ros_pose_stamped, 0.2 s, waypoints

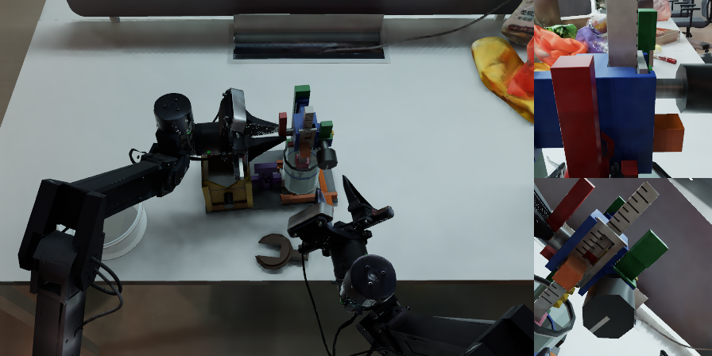R 387 -86 171, 97 22 4, 14 -75 65, 49. L 499 10 164, 17 -99 -2, -99 -16 -3, 19. Camera -4 -5 852, 51 4 -86, 6 -100 0
right_pose: {position: {x: 0.3869, y: -0.0861, z: 0.1715}, orientation: {x: 0.619, y: 0.311, z: 0.700, w: 0.175}}
right_gripper: {position: 0.0488}
left_pose: {position: {x: 0.4990, y: 0.0101, z: 0.1643}, orientation: {x: 0.539, y: -0.468, z: 0.541, w: 0.446}}
left_gripper: {position: 0.0187}

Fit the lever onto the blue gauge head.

right_pose: {position: {x: 0.4099, y: -0.0825, z: 0.1725}, orientation: {x: 0.619, y: 0.307, z: 0.698, w: 0.188}}
right_gripper: {position: 0.0498}
left_pose: {position: {x: 0.4990, y: 0.0101, z: 0.1643}, orientation: {x: 0.537, y: -0.472, z: 0.542, w: 0.442}}
left_gripper: {position: 0.0296}
